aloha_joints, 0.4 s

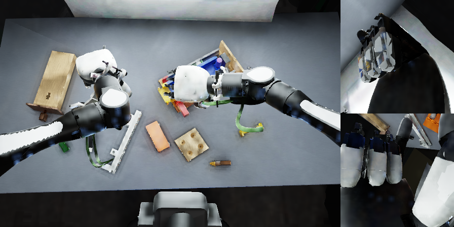R joints -29 -75 81 -81 38 -13, 437 -23 90, -32 24 -92, -27 -95 -16, 42, tips 38 106 70, 40 39 78, 25 72 4, 39 72 -9, 55 69 -26. L joints 18 -70 55 71 80 -36, 469 181 130, 27 -44 -85, 86 51 1, 74, tips 24 -120 73, 30 -23 76, 17 -69 6, 32 -69 -7, 46 -70 -20. Camera 155 8 867, 29 2 -96, 0 -100 -2
[0.313, -1.226, 0.967, 1.242, 1.397, -0.625, 0.76, 0.024, -0.120, 0.073, 0.030, -0.023, 0.076, 0.017, -0.069, 0.006, 0.032, -0.069, -0.007, 0.046, -0.070, -0.020, -0.507, -1.314, 1.421, -1.422, 0.661, -0.221, 0.42, 0.038, 0.106, 0.070, 0.040, 0.039, 0.078, 0.025, 0.072, 0.004, 0.039, 0.072, -0.009, 0.055, 0.069, -0.026]

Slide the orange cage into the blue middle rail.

[0.311, -1.223, 0.972, 1.239, 1.398, -0.624, 0.81, 0.024, -0.120, 0.073, 0.030, -0.023, 0.076, 0.017, -0.069, 0.006, 0.032, -0.069, -0.007, 0.046, -0.070, -0.020, -0.507, -1.344, 1.317, -1.593, 0.700, -0.327, 0.54, 0.038, 0.107, 0.070, 0.040, 0.038, 0.078, 0.025, 0.072, 0.004, 0.039, 0.072, -0.009, 0.054, 0.069, -0.026]
